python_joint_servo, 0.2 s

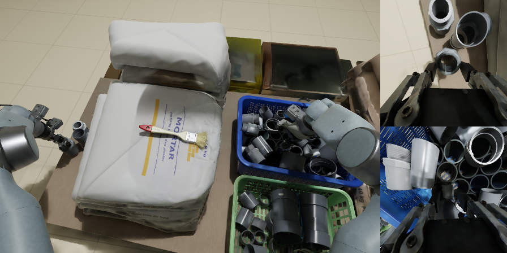R joints -137 -70 38 53 99 -19 -46, 623 -336 142, 8 10 -99, 78 -62 0, 42. L joints 150 48 -18 -35 -131 18 49, 528 648 96, 20 -3 -98, -18 -98 0, 51. Camera 110 -5 1036, 53 8 -84, 14 -99 0
right.servo_j([-2.395, -1.230, 0.669, 0.922, 1.733, -0.331, -0.802])
right.gripper.move(0.042)
left.servo_j([2.620, 0.842, -0.316, -0.617, -2.292, 0.317, 0.849])
left.gripper.move(0.051)

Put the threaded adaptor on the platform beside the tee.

right.servo_j([-2.404, -1.230, 0.672, 0.918, 1.734, -0.327, -0.798])
right.gripper.move(0.040)
left.servo_j([2.638, 0.839, -0.324, -0.601, -2.298, 0.315, 0.849])
left.gripper.move(0.010)
